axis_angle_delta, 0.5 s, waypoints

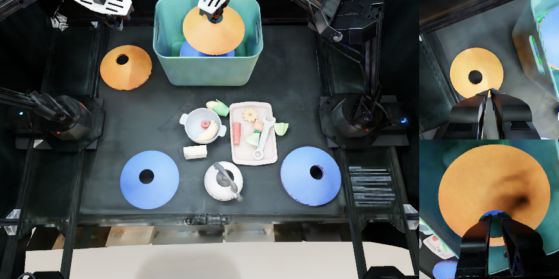R 241 -8 220, 6 10 -99, 89 -46 0, 7. L 220 274 218, 16 -8 -98, -35 -94 1, 0. Camera -318 18 814, 31 -1 -95, -1 -100 1

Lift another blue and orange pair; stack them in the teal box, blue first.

right position: 0.1 1.9 -5.7; rotation: 0.21 -0.13 0.97 0.8; gripper: 4.5
left position: 0.1 3.2 -5.7; rotation: 0.64 0.28 0.72 1.4
